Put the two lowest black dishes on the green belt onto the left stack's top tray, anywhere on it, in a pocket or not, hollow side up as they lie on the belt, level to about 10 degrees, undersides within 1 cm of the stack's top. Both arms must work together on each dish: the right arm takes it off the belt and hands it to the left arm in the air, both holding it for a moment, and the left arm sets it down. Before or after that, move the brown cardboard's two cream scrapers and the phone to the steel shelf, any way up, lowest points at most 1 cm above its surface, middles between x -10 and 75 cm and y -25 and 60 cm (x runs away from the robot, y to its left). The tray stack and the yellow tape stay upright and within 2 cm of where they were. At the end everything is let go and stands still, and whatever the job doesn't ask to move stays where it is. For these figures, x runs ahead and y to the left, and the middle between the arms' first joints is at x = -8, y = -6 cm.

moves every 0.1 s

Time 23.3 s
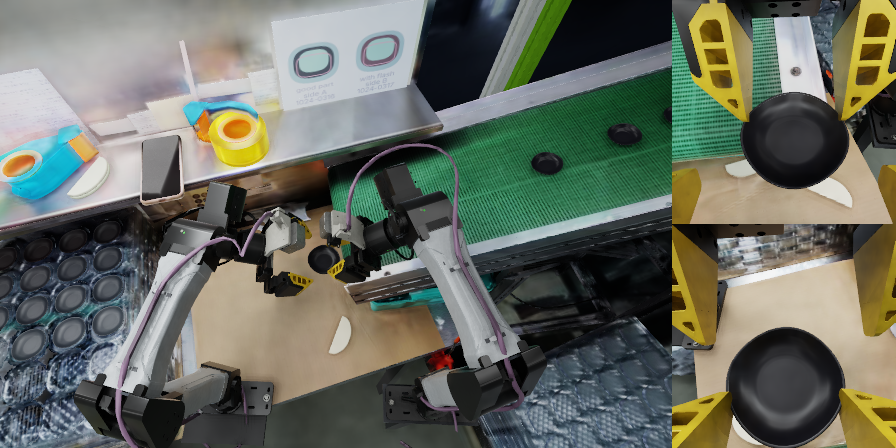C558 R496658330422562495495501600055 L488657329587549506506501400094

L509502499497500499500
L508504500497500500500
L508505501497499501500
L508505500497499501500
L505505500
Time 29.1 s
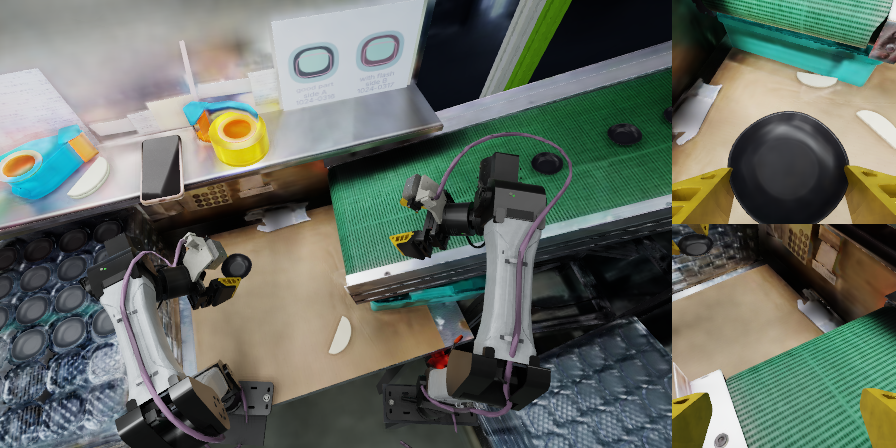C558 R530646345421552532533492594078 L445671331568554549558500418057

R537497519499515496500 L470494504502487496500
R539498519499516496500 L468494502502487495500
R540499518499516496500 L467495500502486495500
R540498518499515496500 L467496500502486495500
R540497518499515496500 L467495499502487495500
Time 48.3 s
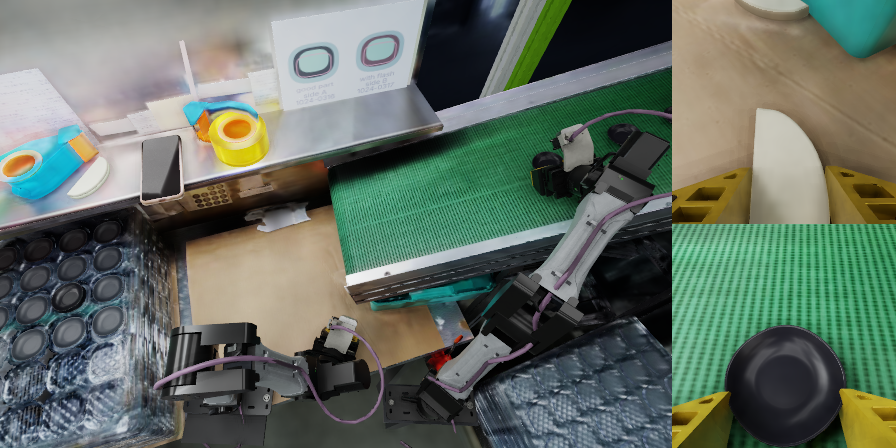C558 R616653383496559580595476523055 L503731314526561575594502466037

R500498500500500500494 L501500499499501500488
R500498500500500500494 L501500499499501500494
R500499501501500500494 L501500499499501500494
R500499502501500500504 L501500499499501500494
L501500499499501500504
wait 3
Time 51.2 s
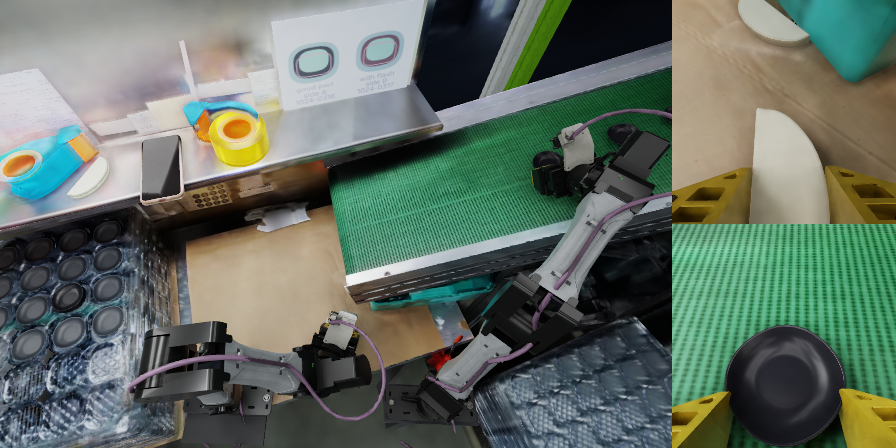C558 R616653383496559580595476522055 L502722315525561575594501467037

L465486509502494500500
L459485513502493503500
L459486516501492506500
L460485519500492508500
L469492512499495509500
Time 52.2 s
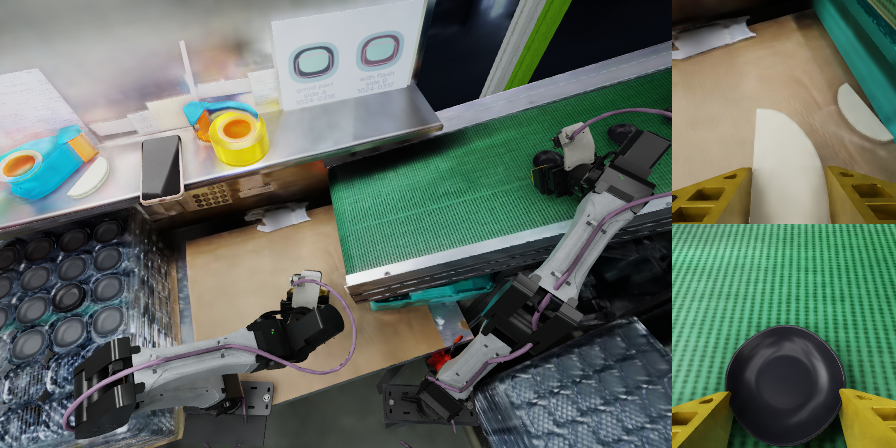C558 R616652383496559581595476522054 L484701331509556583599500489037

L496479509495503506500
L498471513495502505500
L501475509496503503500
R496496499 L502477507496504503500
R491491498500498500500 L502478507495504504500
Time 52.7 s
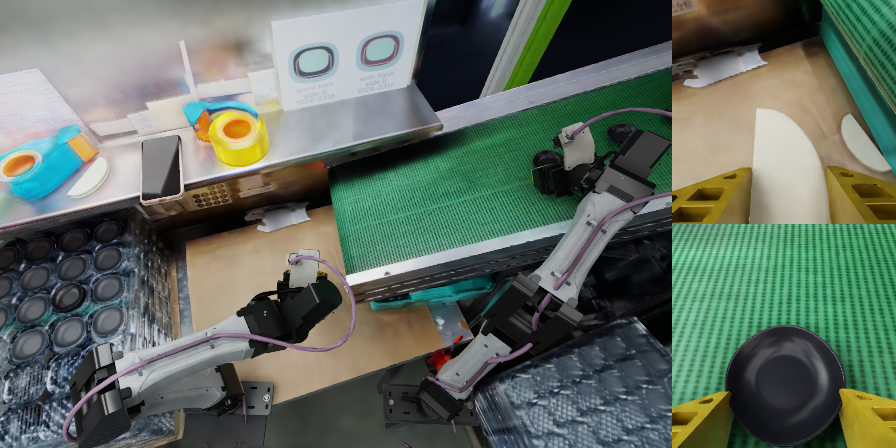C558 R616652383496559581595476522054 L483689337507556583600501491037

R487486497499497500500 L503470510496504504500
R488488497 L505476508496504503500
R480494493498495501500 L506480507496505504500
R473504490495492503500 L507481507495506504500
R465504487494490503500 L508473509496506504500
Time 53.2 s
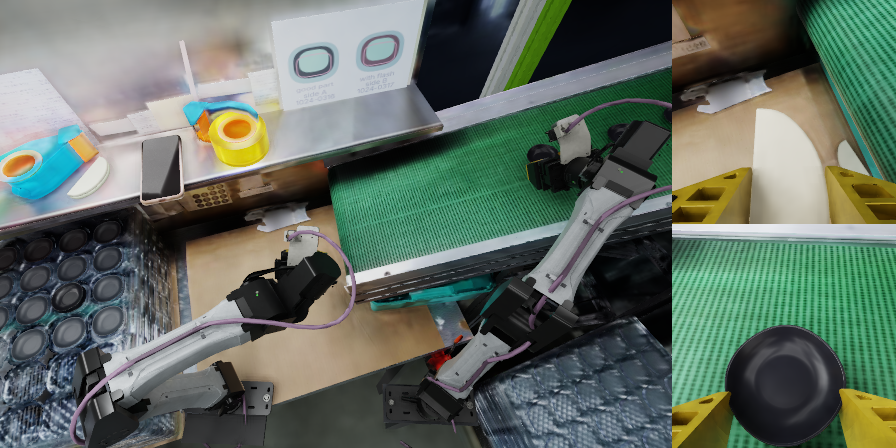C558 R609647382491560580593477527054 L484673343506555583600502492037

R469500487496491502500 L509477507496505502500
R464496483497490501500 L510478506497506502500
R460494479498488501500 L510478506496506503500
R454496477498486501500 L511472508497506503500
R462498481498489501500 L510479506497506502500
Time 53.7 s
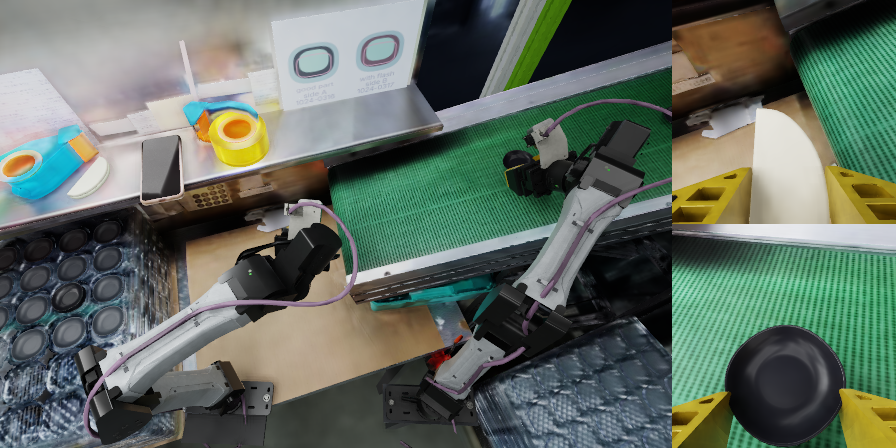C558 R597647379480562576590481539054 L486660347507553584600501491037

R463501481498489501500 L510481506497506502500
R461502481497488501500 L511482507496507503500
R456504478497486502500 L514475510497507503500
R465501482498489501500 L512482507497506502500
R464501480498489501500 L511485507497506502500
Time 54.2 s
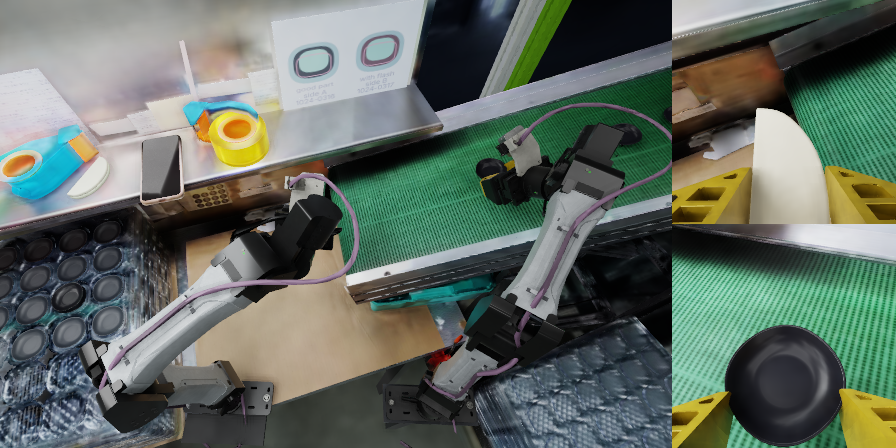C558 R581647373467564570583485553054 L488645351510551585599500489037

R463502479498488501500 L511486508496506503500
R456504477497486502500 L513480512497507502500
R465503480498489501500 L513487509497507502500
R466503480498488501500 L512490510497507502500
R464504478498488502500 L512491513496506502500
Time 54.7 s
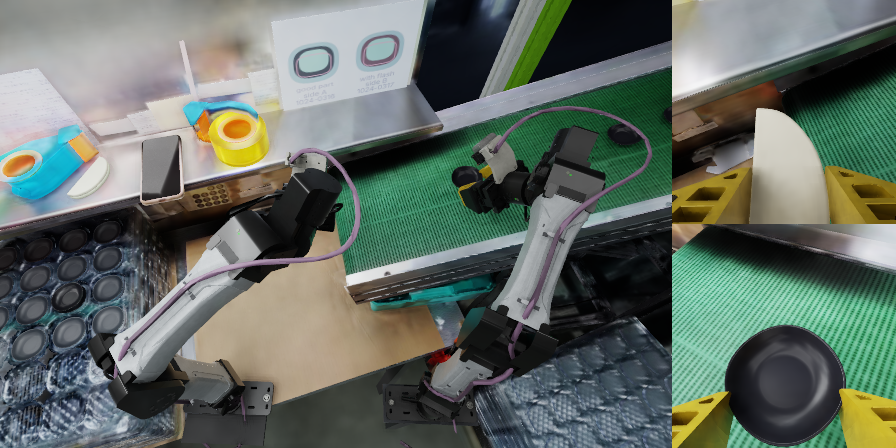C558 R567648368457565563575487565054 L490635356511550586599501487037

R457506476497486502500 L514486518497506502500
R466504479497489502500 L513492513497506502500
R467503478498488502500 L512495514497507502500
R466505477498488502500 L512497518496507502500
R458507474497485502500 L513493525497506501500
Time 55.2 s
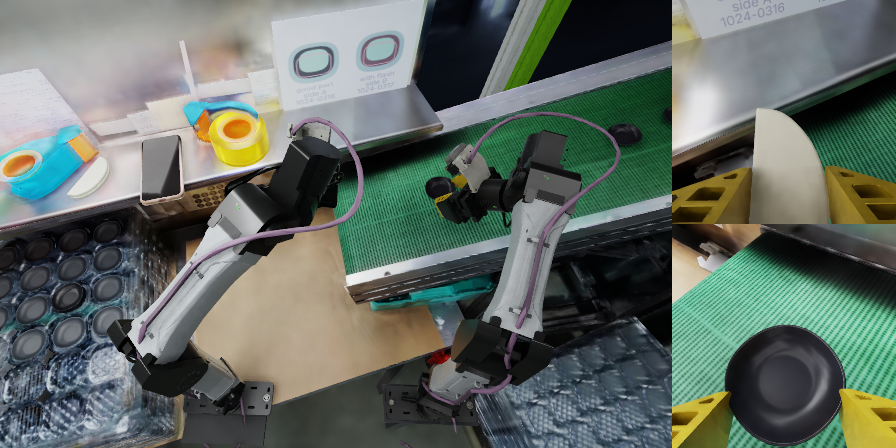C558 R553650363446566553564491576054 L491627364511549586599501486037

R467504478498488502500 L514498519497506501500
R468503477498488502500 L514503522497507502500
R467505476498488502500 L513505527496507502500
R459508472497485503500 L513503536497506501500
R469505477498489503500 L513506527497506501500
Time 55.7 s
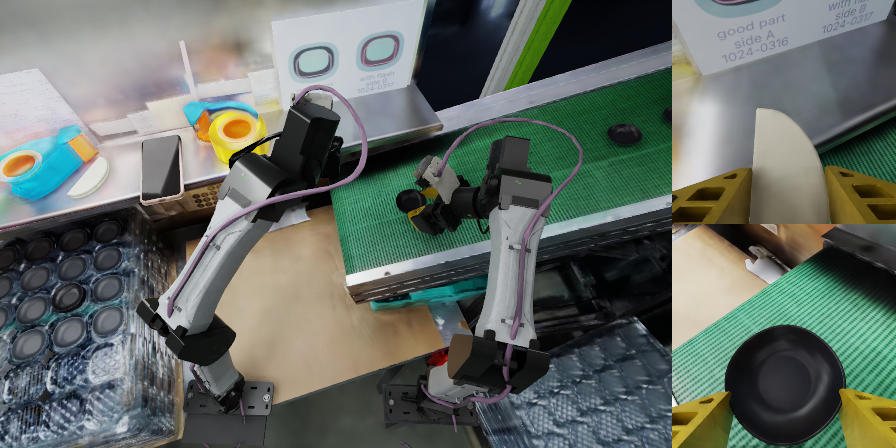C558 R538651356437565542550494586054 L492623375511548587599501487037

R471504477498489503500 L513513528497507501500
R469505476498488502500 L512516532497508501500
R462506472498485502500 L511514542498507500500
R470505476498488502500 L513513536498507499500
R472504476498488503500 L514516531498508499500
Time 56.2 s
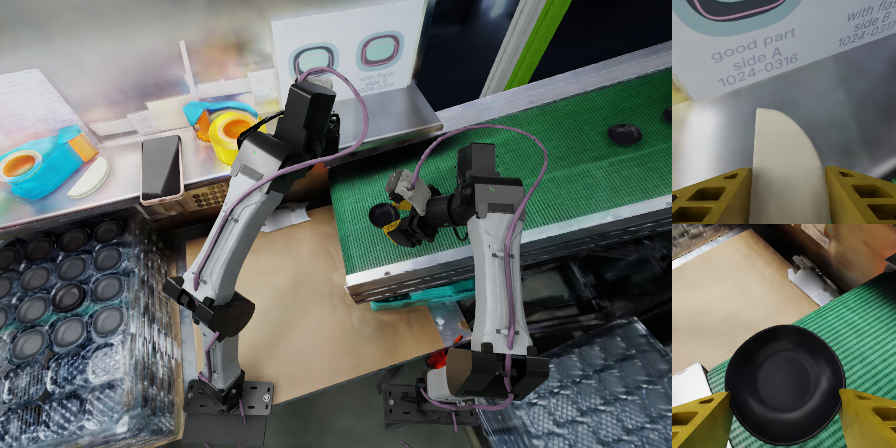C558 R525652349430565530536496593054 L491627388511550586599502486037

R470506475498487503500 L513520527497508499500
R463507471498484503500 L510519530498507499500
R473505477499488502500 L512515526499507498500
R474503478500489503500 L513517520499507498500
R473505477499488503500 L514517515499507498500
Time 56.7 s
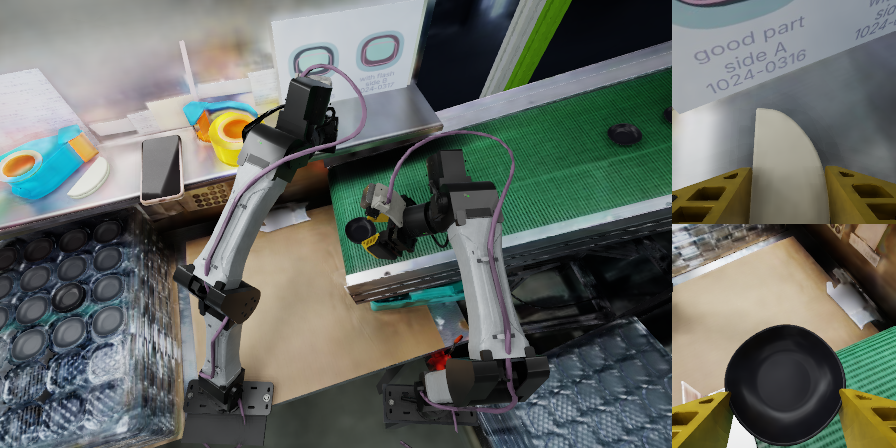C558 R513654342424564516520499598054 L491633396511553584599503485037

R468507474499486503500 L514518513499506498500
R476505480499489503500 L511512510499506498500
R481504483499491503500 L511504506501506497500
R484504484499493502500 L511499505502505497500
R484505483499493502500 L511500503501505497500
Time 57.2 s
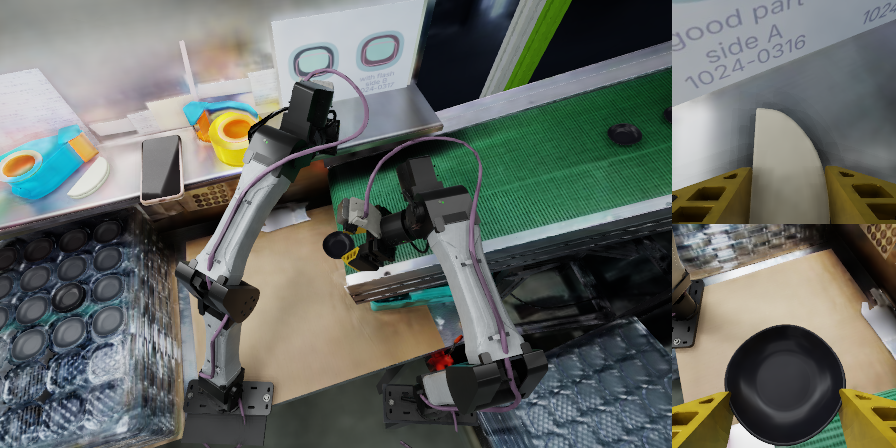C558 R503656335422562504504500600054 L491638399512555583599503484037

R487505484498494502500 L511499502501505498500
R491503487499495502500 L510499502501505498500
R492502489499496502500 L509499502501504498500
R493503489498496502500 L507500501500503498500
R493503489498496501500 L505501501
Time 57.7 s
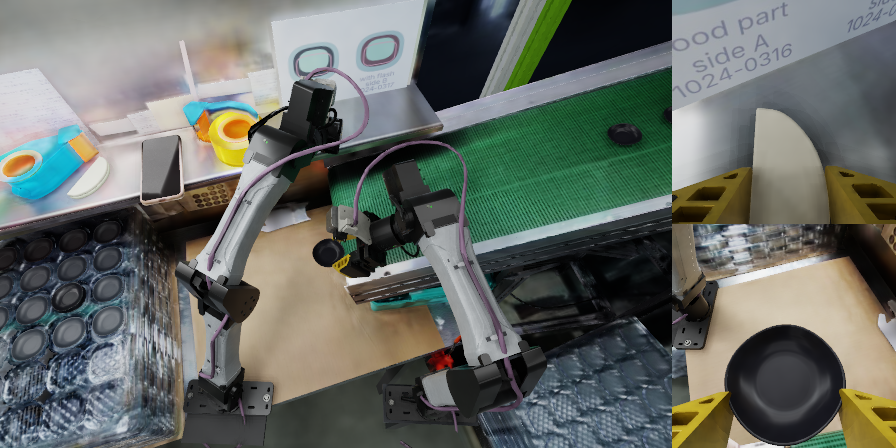C558 R498657332421561498498500600054 L493637399516554583598501480037

R494503489498497501500 L503502500
R494504490498497501500 L501502501
R496504492 L501502501
R499503494 L501502501
R500502495 L500502501
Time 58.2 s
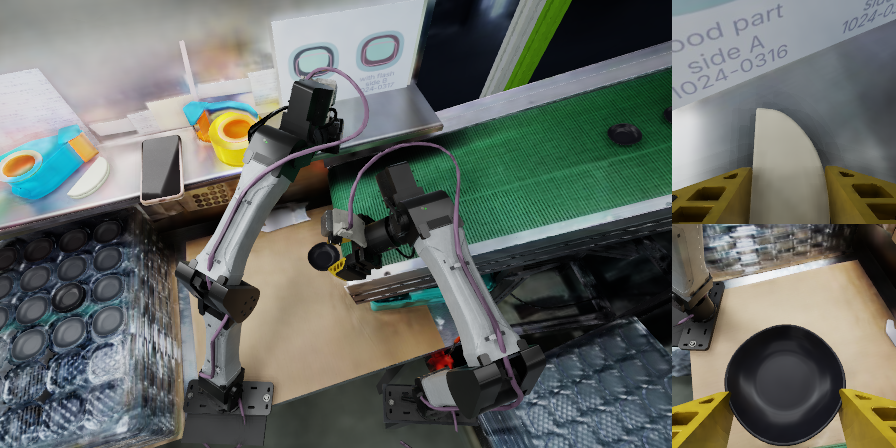C558 R496657331421561496495500600054 L494636399517553583598500479037

R501502495 L500502501
R501502495 L500503501
R501502495 L500503500
R501501495 L499503499
R501500497 L498502499
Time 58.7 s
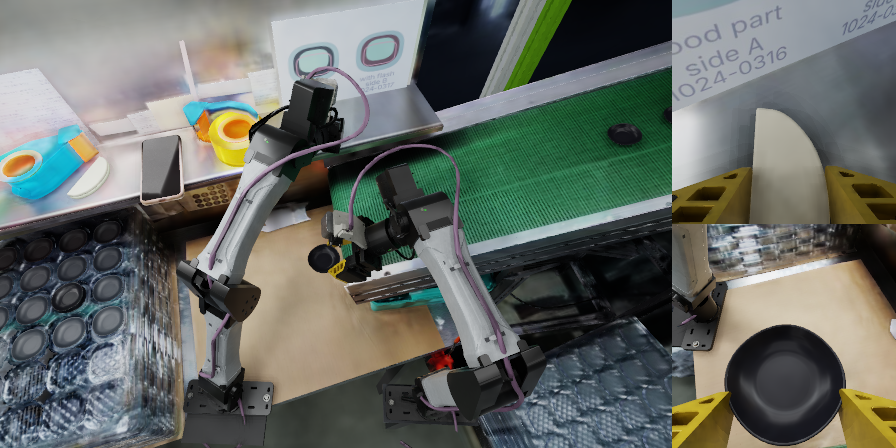C558 R496658330421561495495501600054 L494637399517553583598500479037

R500499498 L498502499
L499502499
hold
hold
L499501500500500501540
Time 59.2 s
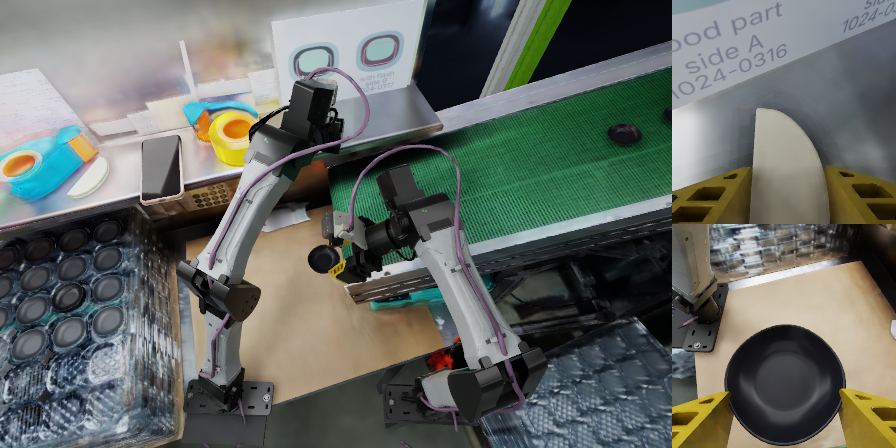C558 R496658329420560495495501600054 L494637399517554583598500479037

L499501500500500501540
L499501500500500501528
L499501500500500500505
hold
L500498499
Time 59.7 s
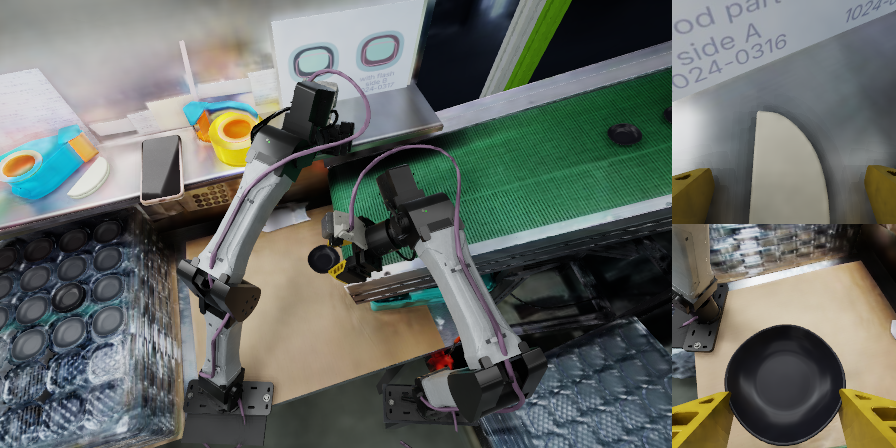C558 R496658329420560495495501600054 L494639399517555582598501479080

L500494499
L500494499
L500481493503501499500
L501469487505502499500
L508467476504507499500
L516479469502511501500
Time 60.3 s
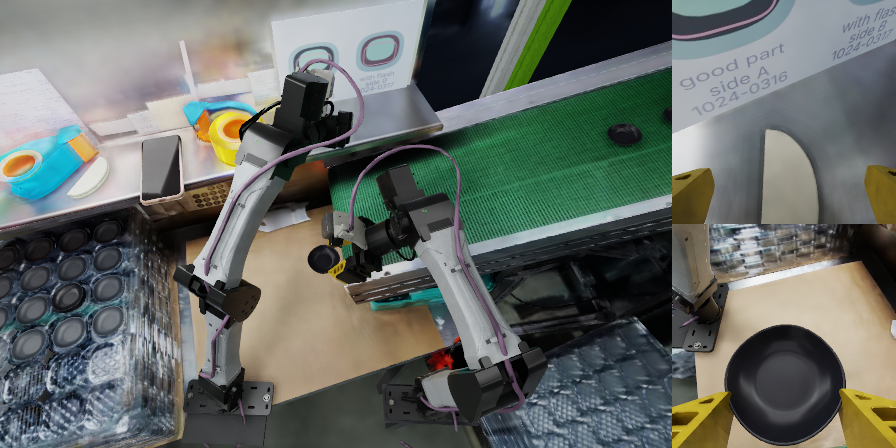C558 R496658329420560495495501600054 L494629396520549585598500478080

L519498471497512503500
L520501464496517503500
L519497460497521502500
L514498467498518502500
L509494465499521501500
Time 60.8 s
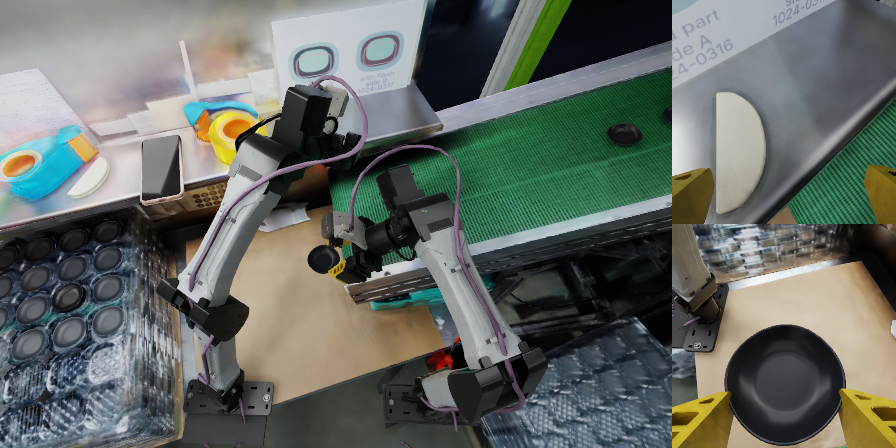C558 R496658329420560495495501600054 L499630384532554578592502460080

L504496464498524501500
L494501460497527501500
L485501459498529500500
L487500468499523500500
L489502468500524499500
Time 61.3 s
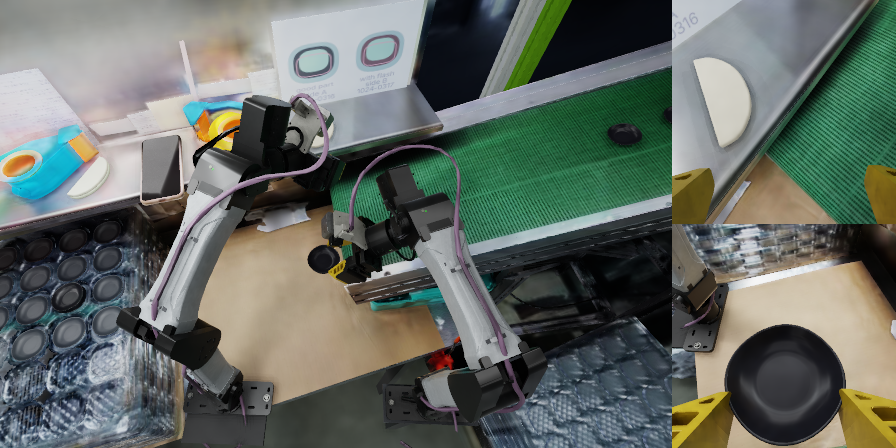C558 R496658329420560495495501600054 L492631373548557566580502440080

L491507466499526500500
L493511468498524500500
L490510467499524499500
L491513461499526498500
L493514464499523498500
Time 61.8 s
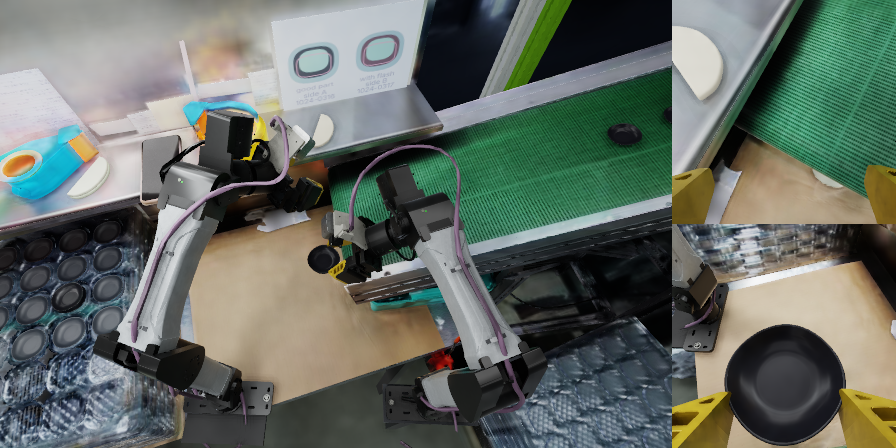C558 R496658329420560495495501600054 L484636362563559551563501422080

L495515462499524498500
L498517459500526497500
L498517462499524497500
L499520459499524496500
L502520457500525495500
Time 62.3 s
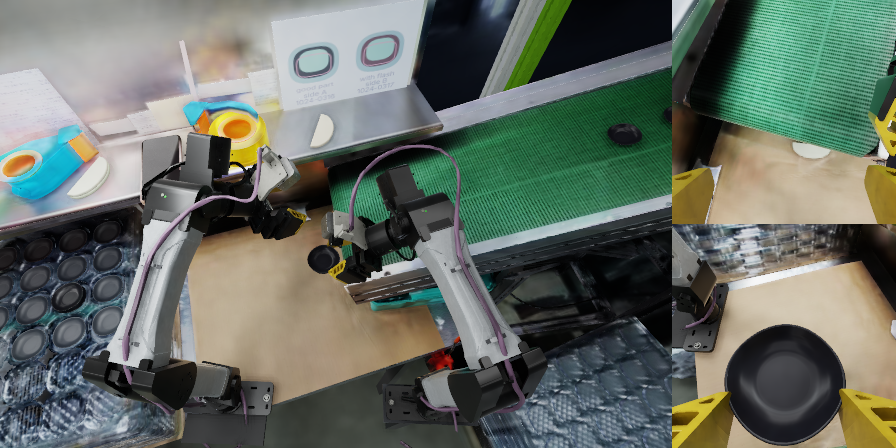C558 R496658329420560495495501600054 L480644351573559535543501410080

L503519458499523494500
L505518457500523493500
L507518456500523492500
L507515461500519493500
L509512465500517493500
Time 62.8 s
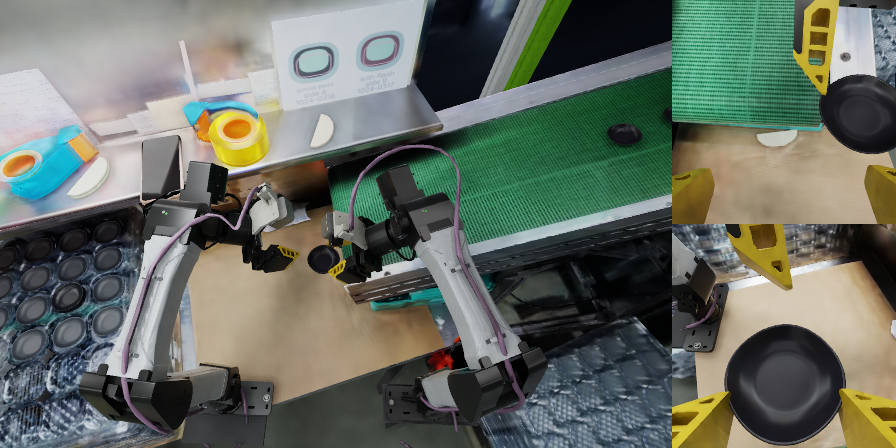C558 R496658329420560495495501600054 L480654338580557518522500402080

L511509468500516492500
L513509472499513492500
L515506475498512493500
L517502481498509493500
L519498485498507493500
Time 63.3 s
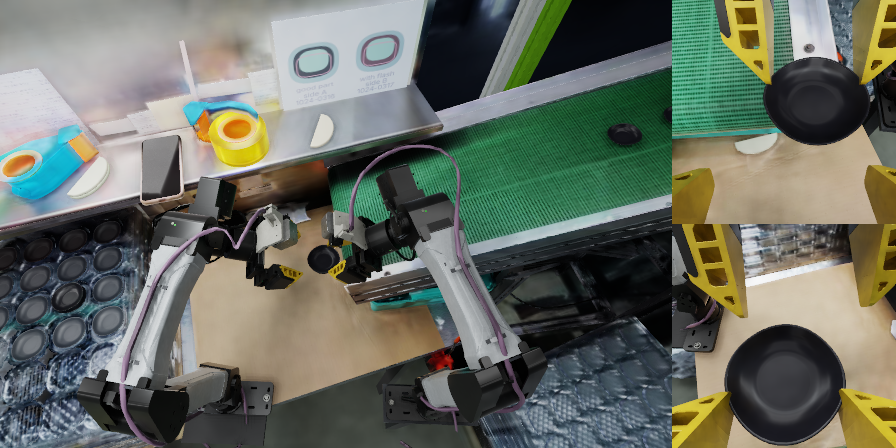C558 R496658329420560495495501600054 L483659331583555509510501400080

L519497489498505494500
L519495492497503494500
L514494495497502495500
L511496496496501495500
L510496497496500496500
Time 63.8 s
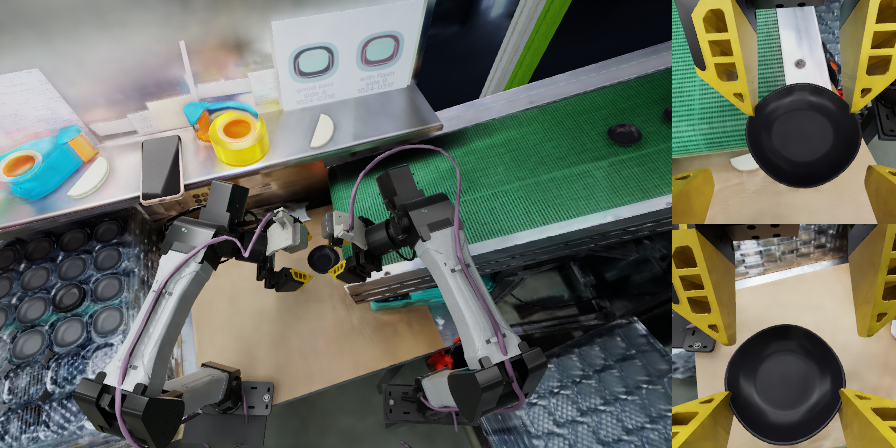C558 R496658329420560495495501600054 L488658330585552507507503400080

L511498495495500497500
L511497495496500497500
L510498496496500498500
L509499497496500498500
L507499497496500499500
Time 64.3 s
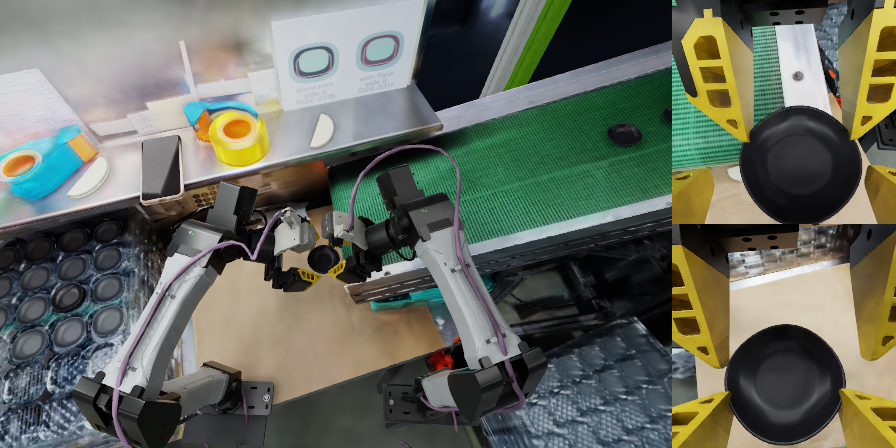C558 R496658329420560495495501600054 L491658330586551507506502400080

L504500497496500499500
L502500497496500499500
L501500496496500499500
L501501496496501499500
L501501496496501499500
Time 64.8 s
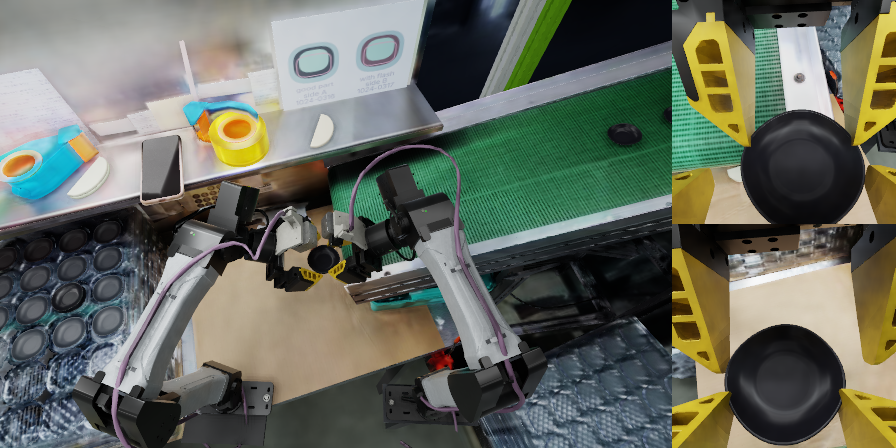C558 R496658329420560495495501600054 L492658330586551507507502400080

L501501496497501499500
L501501496497501499500
L501500496497501499500
L501500496
L502500497
L502500498
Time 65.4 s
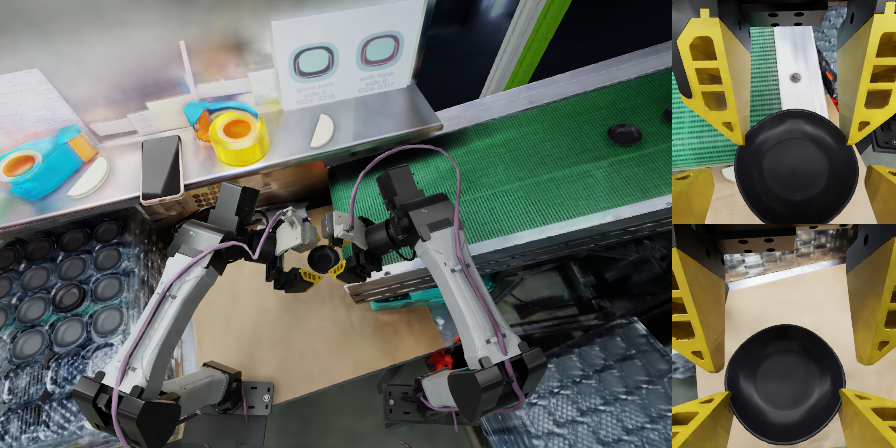C558 R496658329420560495495501600054 L492658329586551506507499400080

L501500499
hold
hold
hold
L500500501500500500494
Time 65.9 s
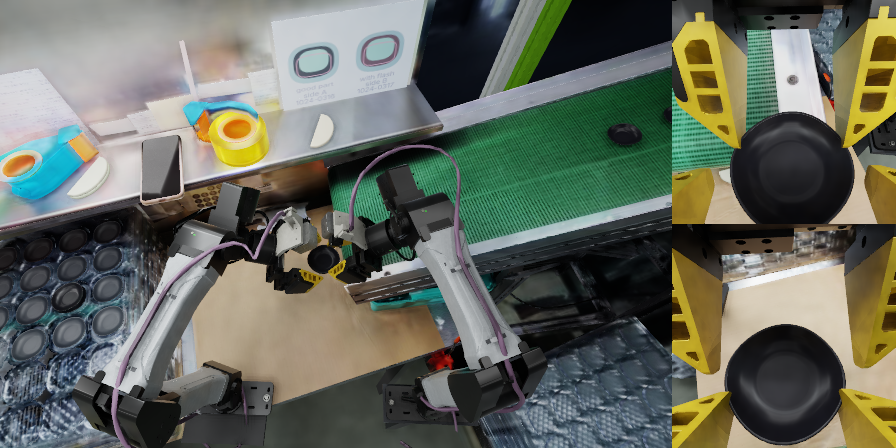C558 R496658329420560495495501600054 L492658329586550505506499400079

L500500501500500500494
L500500501500500500488
L500501501500500500488
L500501501500500500488
L500500501500500500488
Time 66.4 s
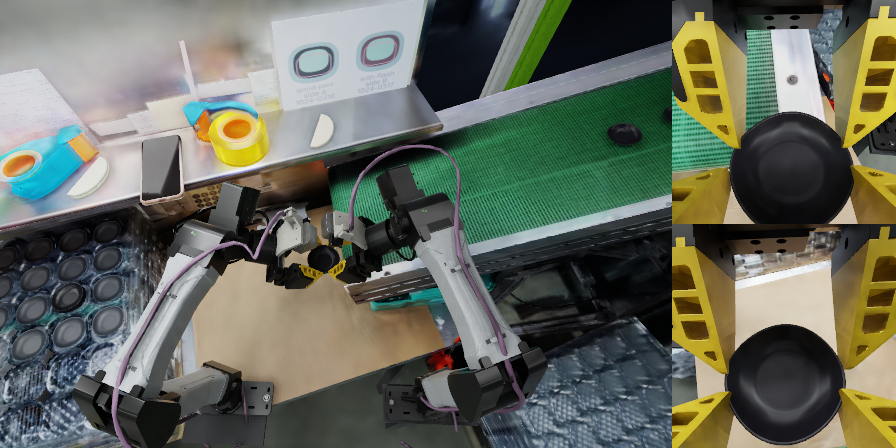C558 R496658329420560495495501600054 L492658329586550504506498400060

L500500501500500500488
L500500501501500500488
L500500501501500501494
L500500501501500501494
L500500501501499501494
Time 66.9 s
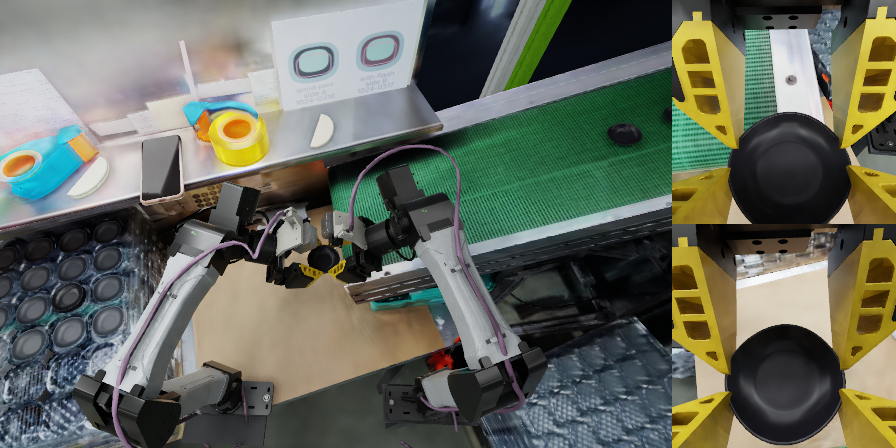C558 R496658329420560495495501600054 L492658329586550504506498400058

L499500502501499501504
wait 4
R500500500500500500525
R500500500500500500525
R500500500500500500515
hold
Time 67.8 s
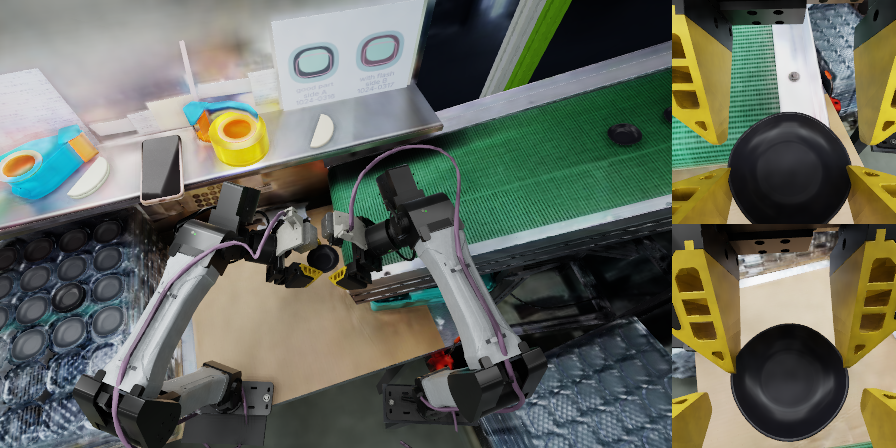C558 R496658329420560495495502600078 L492658329586551505507499400058

L501498500
L501498499
R512500501500499503500 L489494498501498499500
R523499501500499505500 L476489497501496499500
R529495504499501510500 L466483491503493499500
R528492504499502513500 L463476483505491498500
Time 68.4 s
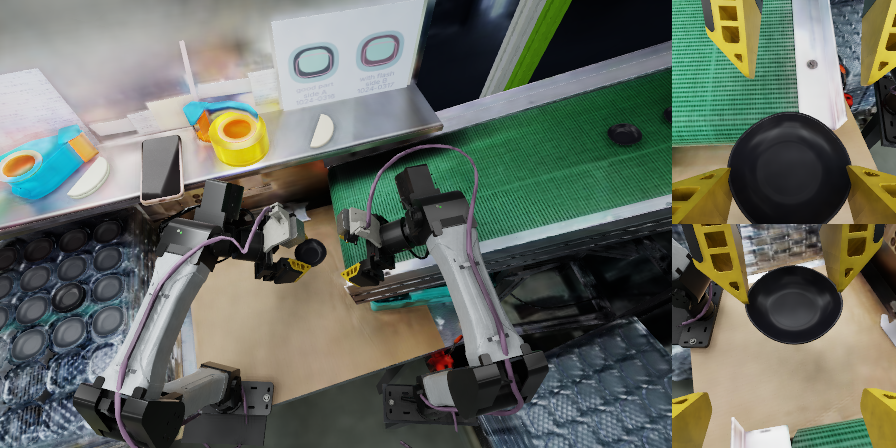C558 R502657331419558498497500600078 L486657332584552512514500401058

R522490502499501515500 L466474474505492497500
R523487506499505511500 L469474469506490497500
R526484511500509507500 L470476468505488497500
R523485511500510504500 L478482471503490498500
R527488514501511503500 L481483471503488498500
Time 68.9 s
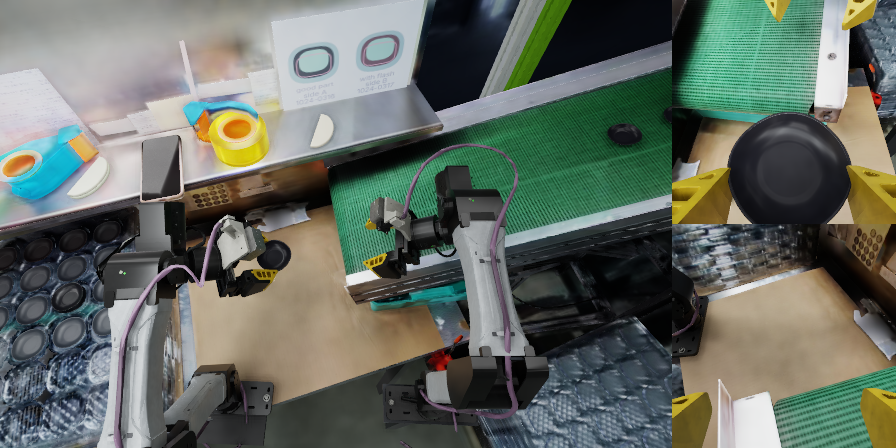C558 R515654336414551508510501599078 L470647325579550536535511407058

R530494517501512502500 L483486472503487498500
R527496515500510502500 L486490476502488498500
R515496509501506502500 L485491481502487498500
R504495502 L482493488501485498500
R500494499 L476498503498485496500
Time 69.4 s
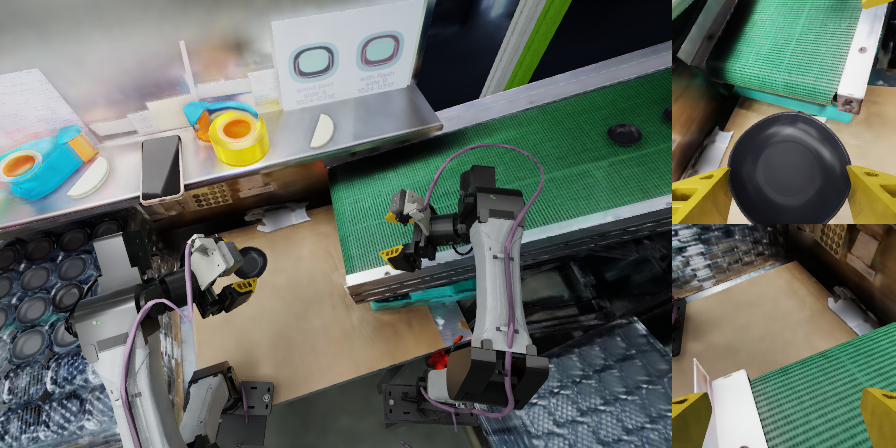C558 R523655340416551517521501598078 L461643320568548555554517418058

R500494499 L476503513495489495500
R500494499 L479505517494494494500
R500494499 L475507520494493494500
R499495499 L472507518496491494500
R499495499 L471506516497490495500
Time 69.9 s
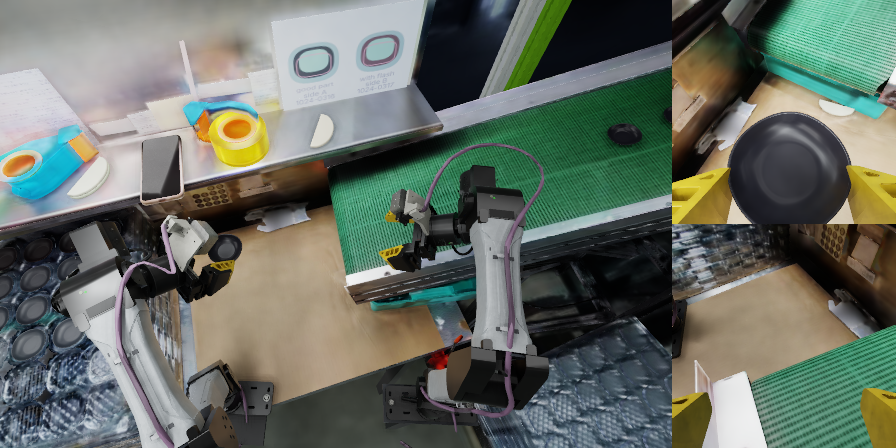C558 R522654340415549517521501598078 L446647329558552563571507429058

R499496499 L468505510498488495500
R500497499 L465506505499485495500
L472503501500487496500
L473504498500488496500
L470507497500487496500
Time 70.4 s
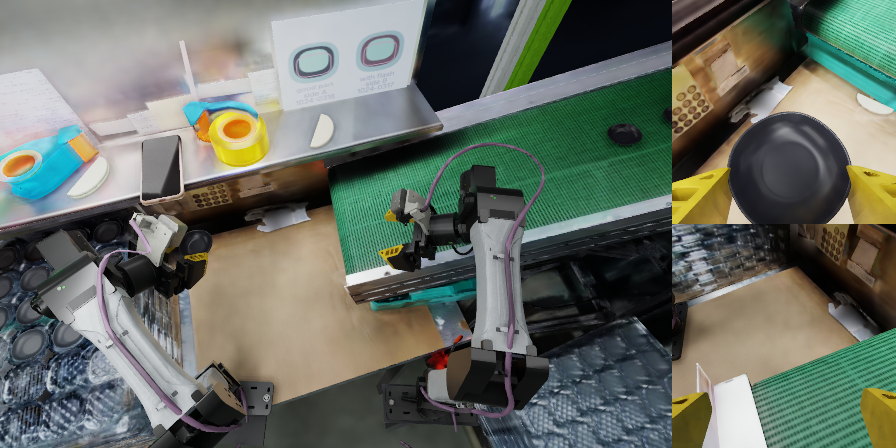C558 R522653340414549517520501598078 L433650332545553572583505444058

L468508496500487495500
L469509493500487495500
L469509492501488495500
L467510491501487494500
L467510488501487494500
